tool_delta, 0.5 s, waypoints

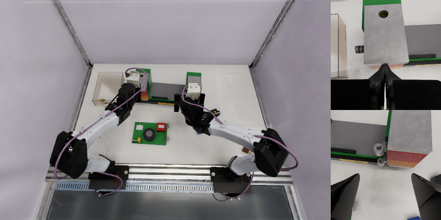R 109 781 496, -1 39 92, 100 -2 1, 89. L -148 772 561, 15 37 92, 99 -1 -16, 0. Camera 956, 0 87 50, 100 1 0

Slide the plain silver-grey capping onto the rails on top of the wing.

R499500500500500500501 L502501506499500501500
